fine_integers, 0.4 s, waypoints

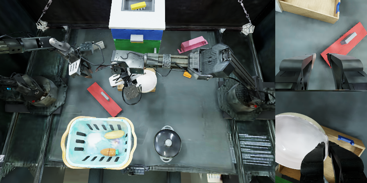R 41 38 79, -6 -24 -97, -33 92 -20, 4. L 90 240 79, -17 -52 -84, -95 -13 27, 21. Camera -244 3 777, 34 2 -94, 3 -100 -1
4063,3812,7881,5025,-29815,3424,358,8962,24034,7903,20044,-16335,2840,2058

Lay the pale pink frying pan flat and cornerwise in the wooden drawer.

5940,5612,8689,5795,-29766,3186,0,8981,24055,7905,20055,-16320,2837,2090
